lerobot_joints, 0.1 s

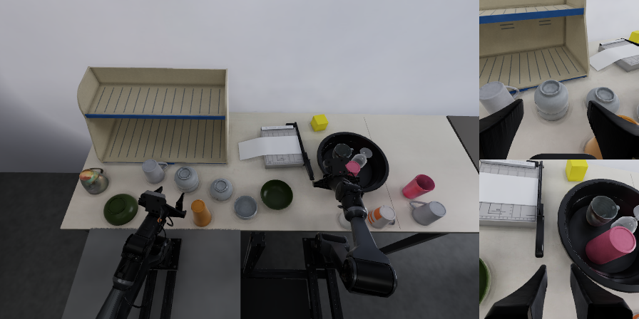R joints -8 57 -27 7 26 -21, 251 -341 173, 64 -7 -76, 6 -99 14, 27. L joints -15 3 -6 6 30 -1, 171 260 196, 89 -22 -39, -27 -96 -9, 77. Camera -181 33 1017, 52 -2 -86, -1 -100 2
{"right_j1.pos": -8.2, "right_j2.pos": 56.6, "right_j3.pos": -27.5, "right_j4.pos": 6.5, "right_j5.pos": 25.6, "right_j6.pos": -21.3, "right_grip.pos": 27, "left_j1.pos": -15.1, "left_j2.pos": 3.2, "left_j3.pos": -5.9, "left_j4.pos": 6.4, "left_j5.pos": 30.0, "left_j6.pos": -1.4, "left_grip.pos": 77}

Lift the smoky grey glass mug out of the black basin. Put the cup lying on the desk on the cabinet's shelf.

{"right_j1.pos": -11.1, "right_j2.pos": 72.2, "right_j3.pos": -41.0, "right_j4.pos": 6.4, "right_j5.pos": 33.0, "right_j6.pos": -30.9, "right_grip.pos": 26, "left_j1.pos": -22.2, "left_j2.pos": 6.1, "left_j3.pos": -9.0, "left_j4.pos": 7.1, "left_j5.pos": 35.2, "left_j6.pos": -3.3, "left_grip.pos": 76}
